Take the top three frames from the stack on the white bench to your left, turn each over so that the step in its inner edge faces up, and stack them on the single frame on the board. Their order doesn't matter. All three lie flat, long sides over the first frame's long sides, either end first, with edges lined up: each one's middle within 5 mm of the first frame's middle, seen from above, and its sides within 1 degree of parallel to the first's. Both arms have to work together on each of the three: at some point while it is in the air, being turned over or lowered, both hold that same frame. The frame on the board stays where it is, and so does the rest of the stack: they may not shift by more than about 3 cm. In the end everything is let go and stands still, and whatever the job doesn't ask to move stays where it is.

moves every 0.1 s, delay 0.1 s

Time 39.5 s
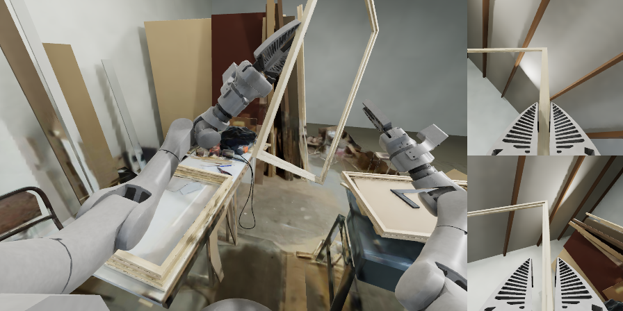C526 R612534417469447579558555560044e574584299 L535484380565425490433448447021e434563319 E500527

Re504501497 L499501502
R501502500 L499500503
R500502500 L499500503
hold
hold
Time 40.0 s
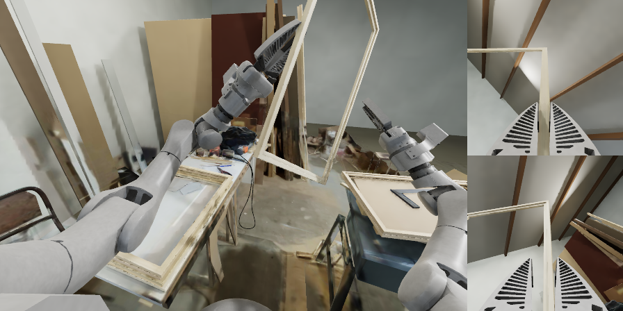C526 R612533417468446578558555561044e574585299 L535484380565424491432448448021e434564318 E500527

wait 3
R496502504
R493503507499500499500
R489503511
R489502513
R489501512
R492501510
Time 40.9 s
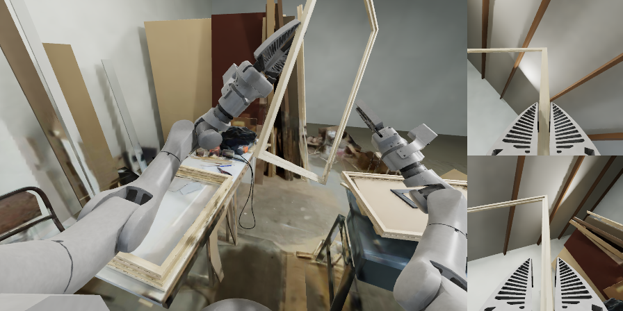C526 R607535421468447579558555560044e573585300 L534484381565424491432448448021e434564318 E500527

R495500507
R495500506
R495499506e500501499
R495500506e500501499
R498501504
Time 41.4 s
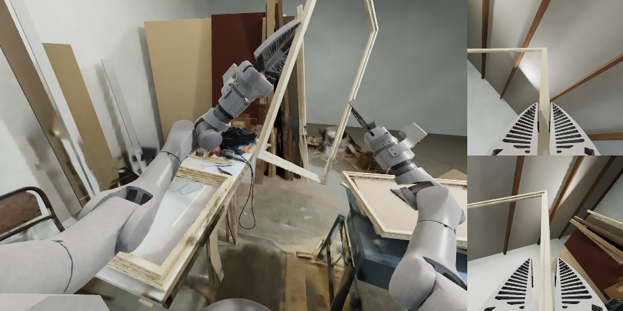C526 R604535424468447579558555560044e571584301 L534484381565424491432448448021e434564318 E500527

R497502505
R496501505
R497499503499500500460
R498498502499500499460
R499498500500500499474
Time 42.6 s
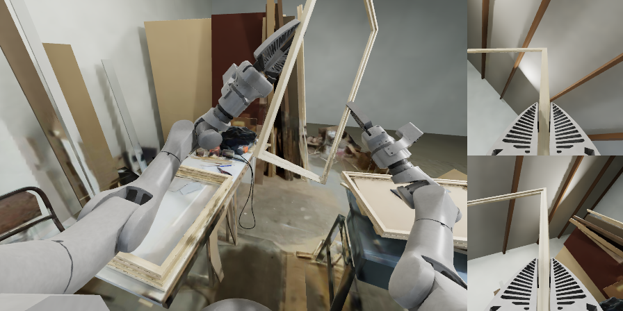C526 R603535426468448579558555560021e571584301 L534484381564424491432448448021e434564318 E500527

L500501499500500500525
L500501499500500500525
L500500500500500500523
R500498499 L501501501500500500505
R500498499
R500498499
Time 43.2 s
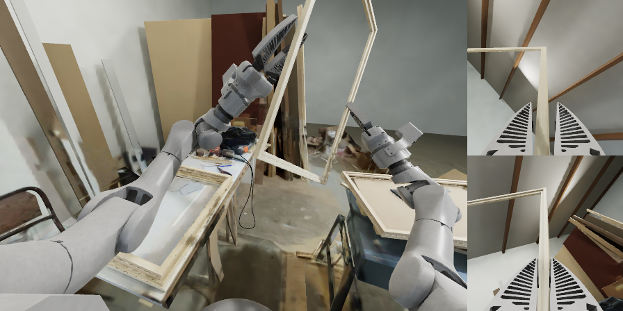C526 R603536426468448579559555560021e571584301 L534484380564424491432449448044e434564319 E500527

R500498499
R500498499 L496502506
L492503511
L485507519
L480511523500499503500
L487507517500499503500
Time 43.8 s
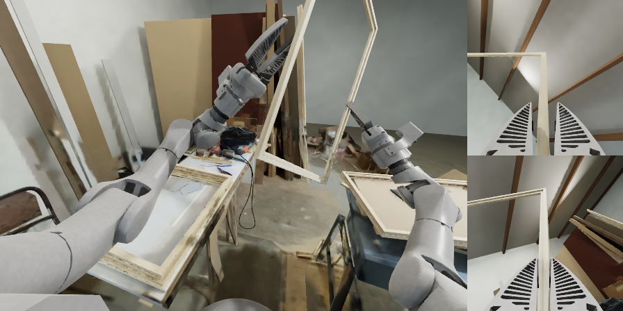C526 R603535426468448579559555560021e571584301 L529485386563423491431449448044e432560320 E500527

R506505500498502501490 L490517509500497505500
R511510500497503501490 L489529506500496508500
R515514500496504501490 L485538508500494510500
R511510500497503501490 L491527505500496507500
R517515499495504501490 L493528503500496507500
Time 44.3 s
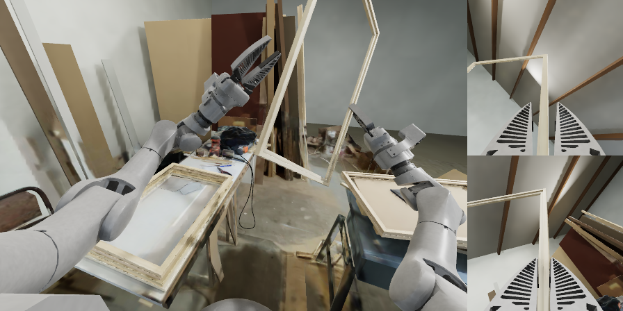C526 R607538427471451582560557556021e571585300 L522494390570429495439444444044e425559319 E500527

R526522498492506502490 L493534501500495509500
R531527497491508502490 L490540502499494511500
R520518497494505501490 L494530501499496508500
R520519497494505501490 L494530501499496508500e489513486
R527522496492507502490 L492535501500494509500e487514483
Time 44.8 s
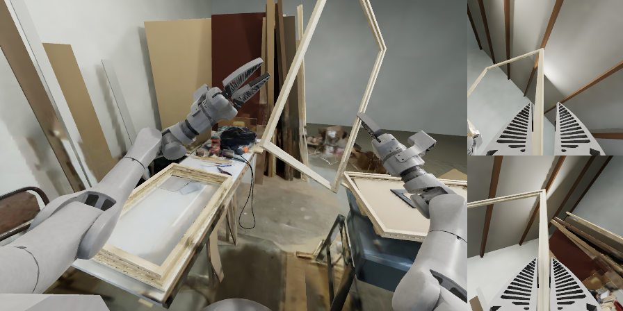C526 R617546426480460589564564543021e571587297 L517507391579438501451437439044e417563313 E500527

R531526494490509502490 L491541501499494510500
R520518495493506501490 L494531502499496508500
R520518494494506501490 L493530502500495508500
R526523493492507502490 L491535502500494510500
R530527492490509502490 L488541504500493512500
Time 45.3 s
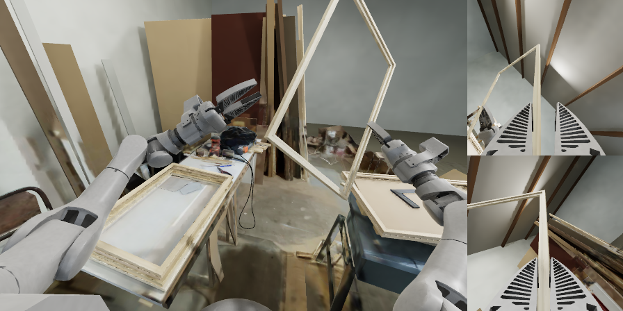C526 R629555424492472596566570526021e570589294 L513520391586449508465432436044e411567306 E500527

R519517494494506501490 L492529503500495508500
R519517493494506501490 L492529503500495508500
R526523491491508502490 L490536503499494511500
R530526489489509502490 L487542504499493513500
R528524488489509502490 L488543503500493513500
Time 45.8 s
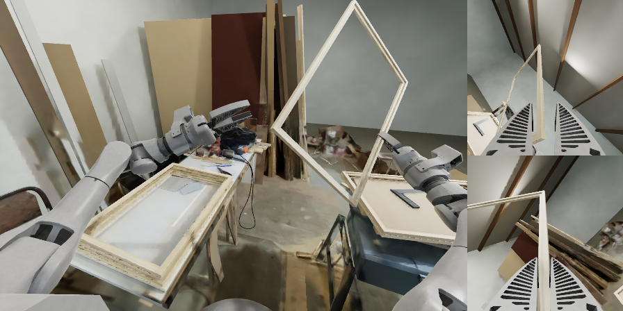C526 R641565421505486599566575507021e568590292 L507535393591463516483428433044e404569299 E500527

R529524487490509501490 L487543504500493513500
R527521488491509501490 L487541504500493512500
R527521487490510502490 L487541505500493512500
R527519486490510502490 L486542505499493513500
R525517486491509502490 L486539505499494512500
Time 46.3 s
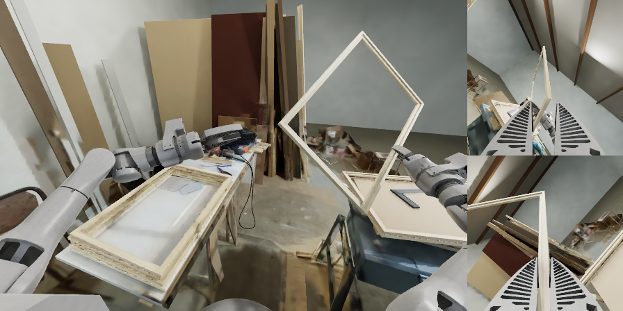C526 R655576415521504598563576483021e567590293 L501553394594481527505427432044e397570290 E500527

R525517486491509502490 L487539504500494513500e494504486
R526518485490510502490 L486540505500493514500e495505485
R524515486491509501490 L489537502500494512500
R523514485491510501490 L488539503500494512500
R525516483490511502490 L486539506500493513500
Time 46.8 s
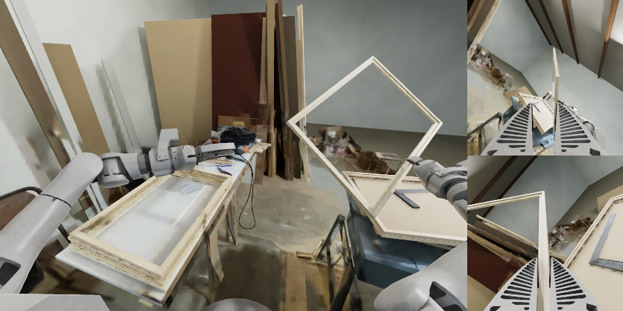C526 R667585408536521591557572460021e565588297 L494569397593500537527430434044e394571283 E500527

R522514485491509502490e500496506 L487535505500494512500
R521513485491509502490e502496505 L486535505500494512500
R522514484490510501490 L484538507500493514500
R519512486492509501490 L486533506500494512500
R519511486492509501490 L486532505501494512500
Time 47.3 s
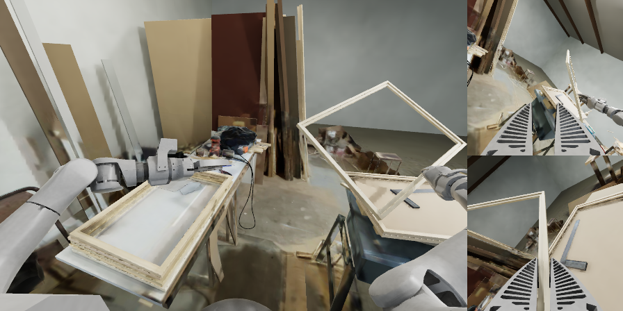C526 R678594399550538578546565439021e564585301 L488585400586519547547438437044e391571278 E500527

R521514484490510502490 L484536507501493514500
R517512488491509502490 L487531505501495512500
R516511489491509502490 L487531506501495512500
R520513485490510502490 L484535508501493514500e503507494
R518510487492509501490e504491508 L487529506500494511500e504508495
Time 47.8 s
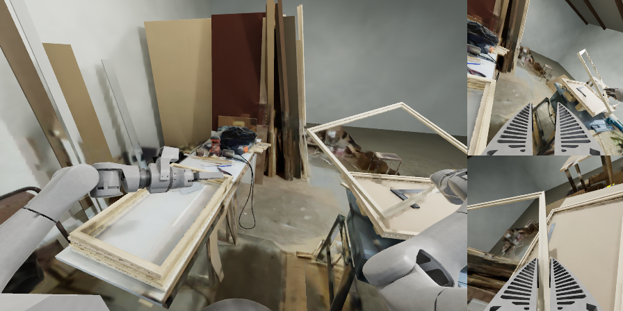C526 R687601391560552561532554422021e564580306 L481599403575534556565451442044e390571275 E500527

R518509488492509501490 L489530504500495511500
R521514484490511502490 L485535507501494514500
R518510487492509501490 L488528505501495512500
R517509489492509501490 L487526507501494512500
R521514484490511502490 L484532509501493514500
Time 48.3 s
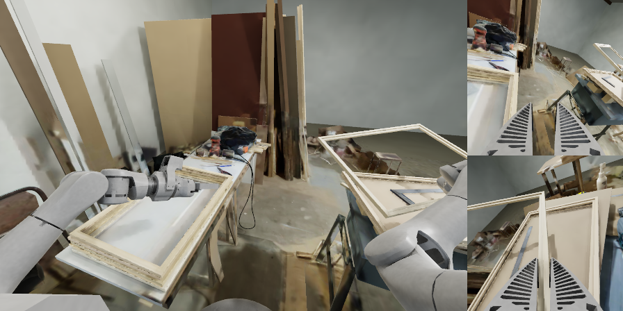C526 R696608383567562541517541410021e567574311 L475613406561547563579466449044e392574274 E500527

R517510488492509501490 L488526505501495511500
R517508489493509501490 L488525506501495511500
R519512486491510501490 L486527508501494512500
R518511487492510501490 L488523508501495511500
R515508490494508501490e510474514 L489517507502496509500
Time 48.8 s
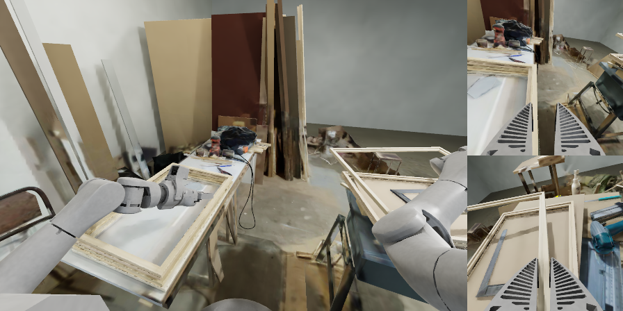C526 R704616376570569519500526403021e572566317 L469626410544557569589484457044e394576275 E500527

R513506491495506501490e509474513 L490514506502496508500
R509504497497505501490 L492512505501497507500
R508503498497504501490 L494510504501498506500
R508504494497504501490 L493508505501498505500
R507503495498503500490 L493506504501498504500
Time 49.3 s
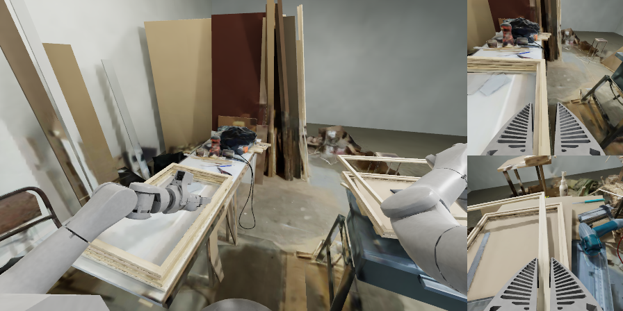C526 R709619373570571506491518402021e576557321 L466632412534560572592495461044e397578276 E500527

R506503495498503500490 L494505504501498503500
R506504494498503500490e506483506 L494505504501498503500
R506503494498503500490e507481506 L494506504501498503500
R502501503499502501490 L494505504501498504500
R502500503 L495502503500499503500
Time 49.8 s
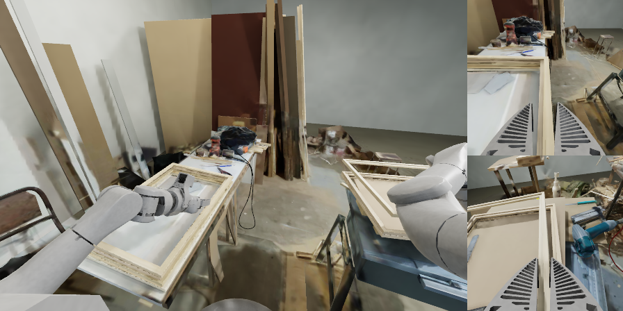C526 R712621370570572500486514402021e579552323 L465635413530561574593499463044e398579277 E500527

R503499498 L496501502
R502499498 L496501501e503503499
L497501500e503504498
L498502499
R501500498 L498502499
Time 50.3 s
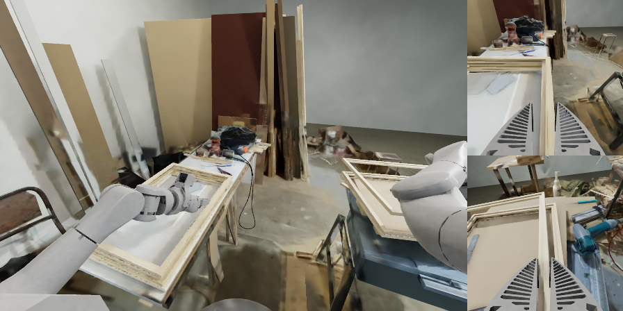C526 R712621370569572500485514402021e581550323 L464635413529561574593500464044e399580277 E500527

L498502500
L498502500
hold
hold
hold
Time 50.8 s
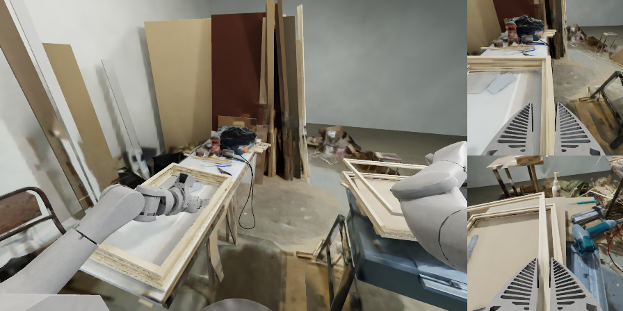C526 R712621370569572499485513402021e581550323 L464635413528561574593501464044e399580277 E500527

hold
R498504497500501499490 L502504499
R496508493501501498490 L505508498
R494516488500502498490 L507514498
R493520488500502498490e486513498 L506516499
R494519490 L505515499
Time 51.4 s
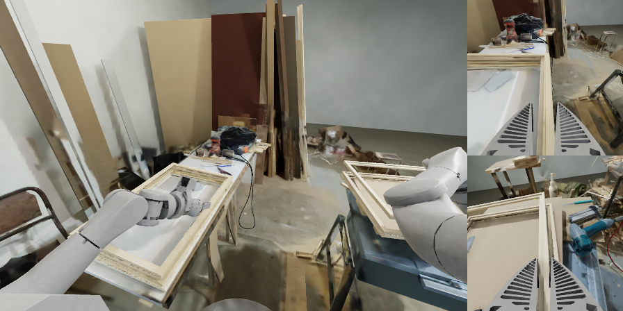C526 R711624367571570498483514403021e578553322 L465639412528562574593501464044e400581277 E500527

R495513493500501498490 L505511500501501499500
R497511494 L503509500
R498511496 L500508500
R499509497 L500507500
R498509498 L501506501
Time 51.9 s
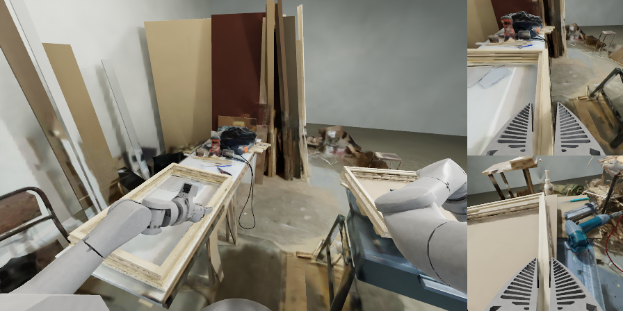C526 R710630364573569497482515403021e574557322 L467645412529561574593501463044e401582276 E500527

R498507499e497498502 L501503501
R498507500e498496502 L501502501
R498504504 L501503501
R498503504 L501503500500500500460
R499502501 L501501500500500500460
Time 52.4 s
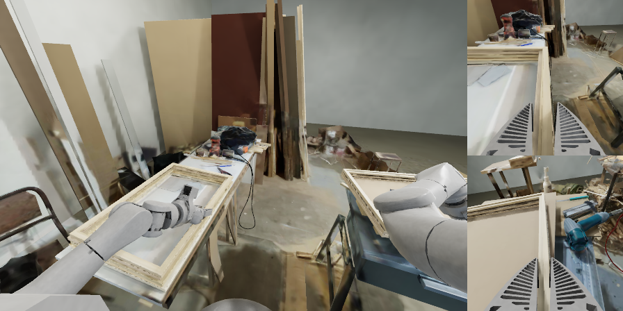C526 R709633363573569497482515403021e574557322 L467647412529561574593501463035e401582276 E500527

L501499501500500500474
L501499501500500500478
L501499500500500500478
L501499500500500500478
L501498500
L501496501
L501497501
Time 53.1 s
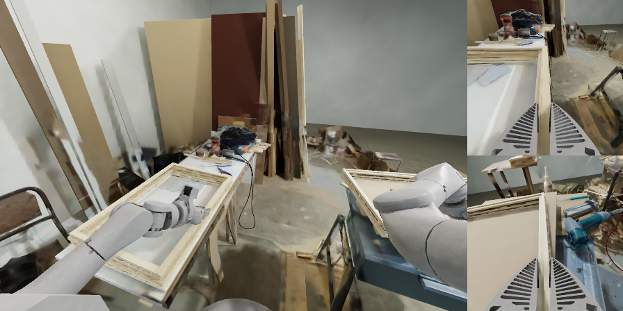C526 R709633363573569497482515403021e574557322 L467647412529561574593501463022e401582276 E500527

L501497501
L501497501
L501497501
L501497501
L501498501
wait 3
R500500501501501500490
hold
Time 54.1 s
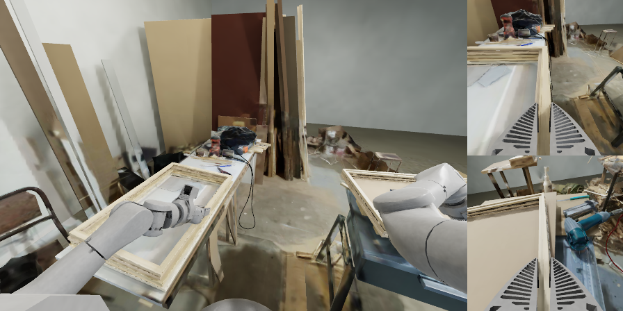C526 R709633363573569497482515403021e574557322 L467647412529561574593501463022e401582276 E500527

hold
hold
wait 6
R500500500500501500525 L500493500
R500500500500501500525 L500486500
R500500500500500500523 L502475499501501500490
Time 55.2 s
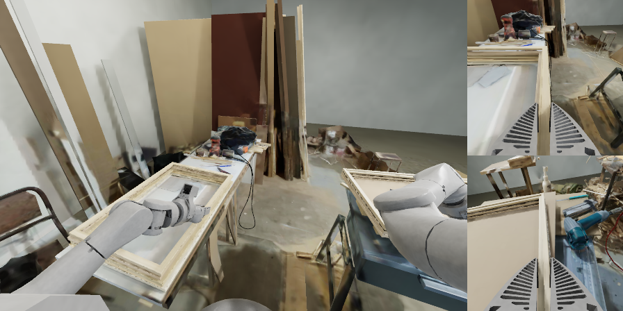C526 R709633364573569496481516403031e574556322 L467645412529561574593501463022e401582276 E500527

R499501500499500500505 L503468498
L511466495502506499490
L519469492504510498490
L520471491505510497490
R501498499 L520472491504510497490
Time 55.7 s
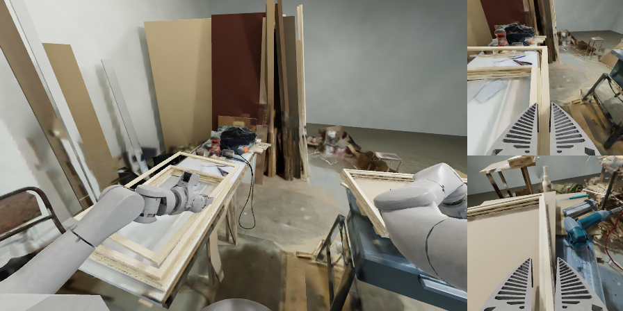C526 R709633364573569496480515403044e574556322 L472629411537557574589500455022e397579276 E500527

R501498499 L522474488503512496490
R501497500e499493503 L521472489504512496490
R501491500e497491505 L519470490504511496490
R498487504 L520470489502512496490
R498485503 L520469490502512496490
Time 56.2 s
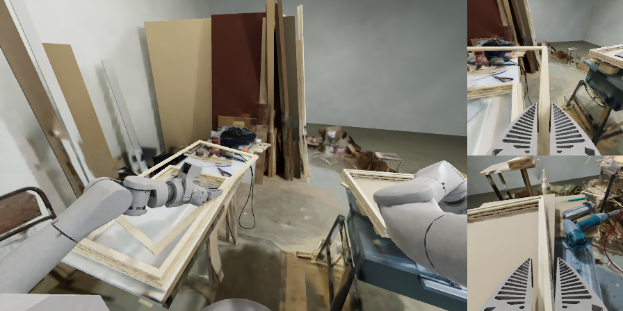C526 R710631363573568495480515403044e574554323 L483615406555549568579497438022e392573276 E500527

R498490502 L511479495502507498490e498496503
R494480509503497499500 L513473493501508496490e498494505
R489470515505494498500 L521463487500513494490
R481466525509490497500 L522455487499515493490
R474469532511487497500 L520454490499514493490
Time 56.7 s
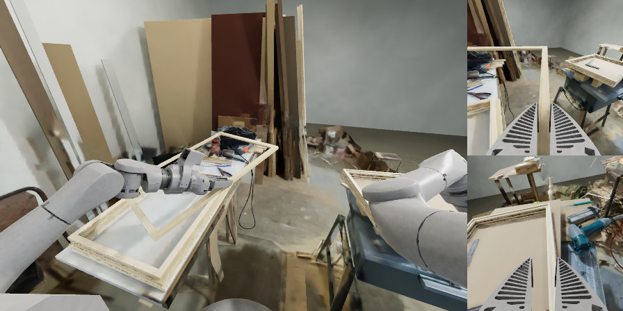C526 R707619367574567503486521403044e567554324 L494599400572542555564490424022e390568279 E500527

R469472533512486497500 L517455491498512494490
R468472532512485497500 L517455490497511493490
R468473530512485497500 L516456491496511493490
R469473529513486497500 L516457491496511493490
R469474527513486496500e485524484 L515456493496510492490
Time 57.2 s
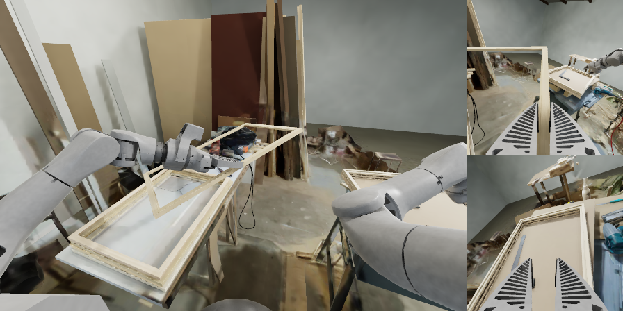C526 R694602383574558535511542410044e553560321 L503578395586535537545479413022e390560289 E500527

R469474526512485496500e490527482 L515456493496510492490e510491523
R470478521511485497500 L514457493495509492490
R470476521511486497500 L514458495495508492490
R469474521512486497500 L513460494495508492490
R468474521512485497500e502522483 L513459493495509491490
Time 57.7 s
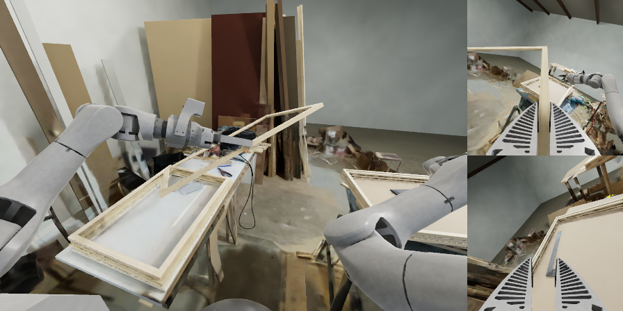C526 R680587396564541564534559427044e548569314 L510557392595524520527466410022e395555300 E500527

R469476519512485497500e505524482 L512460494494508491490
R471477515512486496500 L512460494494508491490
R471477514512486496500 L512460494494508491490
R471478513512486497500 L512460495494507490490
R471478512512486497500 L511461495494507490490
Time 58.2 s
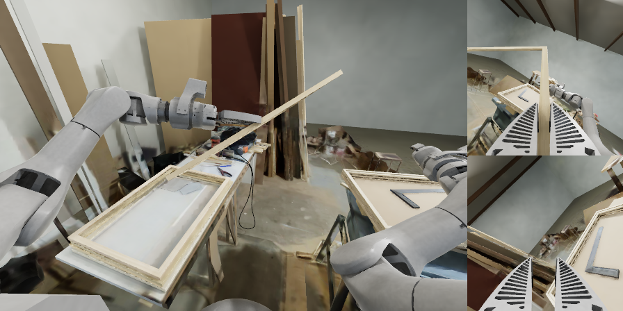C526 R664572406546520586554571454044e550578307 L516538389599509505509454412022e400549309 E500527

R471479511512486497500e514519482 L511464494493508490490
R471481510512486498500e516519480 L510463494493507489490
R471482510511486497500 L510463494493507489490
R469480510512486497500 L510465494493507488490e511489511
R469478509512486497500 L510465495493507488490e511489511
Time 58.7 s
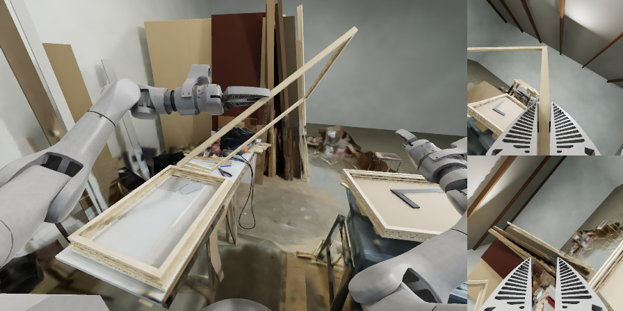C526 R649559412524497597565575486044e557585301 L521521387599491494490444418022e407545316 E500527

R469479508512486497500 L507465499493505488490
R468479507513486497500 L509465496492506487490
R468480506513486498500 L510468494492506486490
R469481505513486498500 L510469494492506485490
R469480504513486498500e517503494 L510472494491506484490
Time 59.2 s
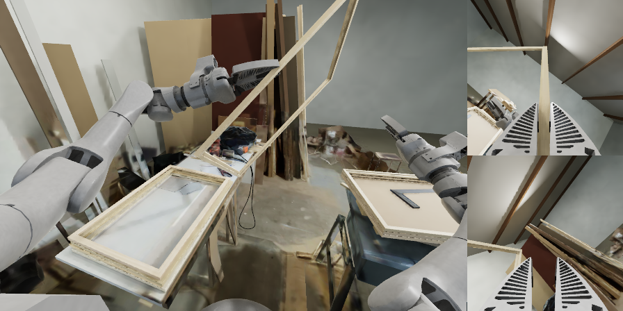C526 R633547416499474596568571520044e563588297 L526503386594467487469439427022e414544321 E500527

R470481503512487498500 L511474495490506484490e518514503
R473484501511488498500 L511476494490505483490e519518501
R474484501511488498500 L510479495491504483490
R478484501510490498500 L510484494492504484490
R482485500509492499500 L510486493493504485490
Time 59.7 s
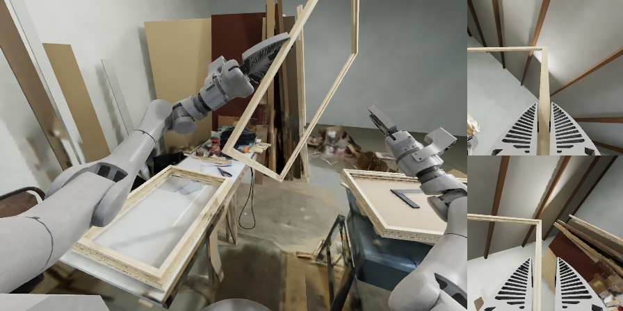C526 R618538418477455587563561548044e571587297 L531490384579440488446441439022e423553321 E500527

R485488499507494499500 L508489493494503488490
R488490499506495499500 L506491493494503489490
R491492499504496500500 L504494494496502491490
R493494500503497500500 L504496495497502493490
R495496500 L501497497498501496490
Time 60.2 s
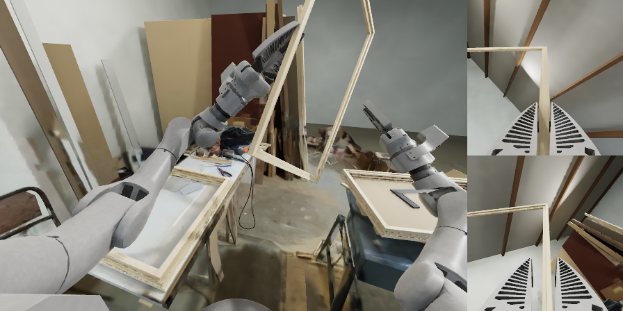C526 R612534417469447579559555559044e573585299 L534485381566426491434447446022e432562319 E500527

R497498500 L500499497
R498499500
R498499500
R498499500
R498499500
hold
